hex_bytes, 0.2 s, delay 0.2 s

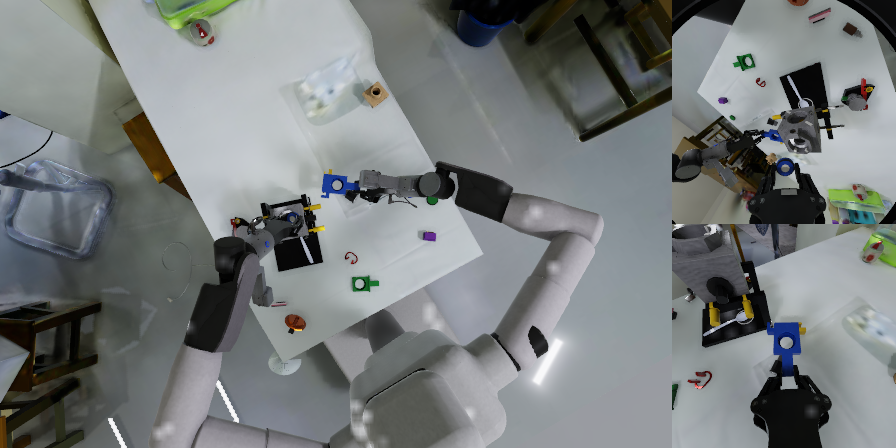R 57 1233 174, -71 70 8, 12 0 99, 20. L -118 1055 68, 33 86 39, -94 29 17, 35. Camera 1318, -1 100 5, 100 1 0

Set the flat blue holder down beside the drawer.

7F86797E28B67FD73DFFF9597F47817A58DA8A2FFF
